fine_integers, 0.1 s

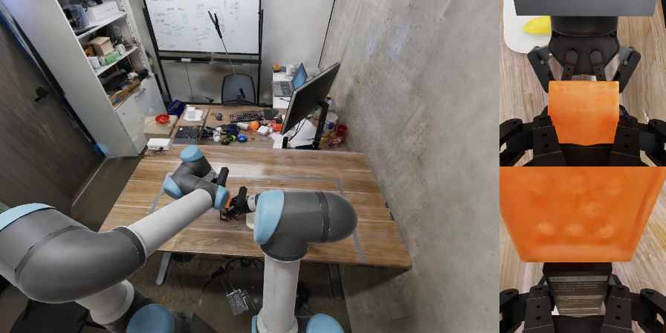R 482 101 80, 11 81 -57, 99 -13 0, 38. L 482 109 175, -4 -34 -94, -99 12 0, 42. Camera -49 -33 979, 68 3 -74, 5 -100 1
48211,10132,8039,-17617,-15537,-9212,3761,48182,10859,17519,18942,-21474,3368,4187

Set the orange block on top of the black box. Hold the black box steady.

48195,10120,8029,-17617,-15533,-9204,17,48238,10775,16847,18937,-21481,3313,194
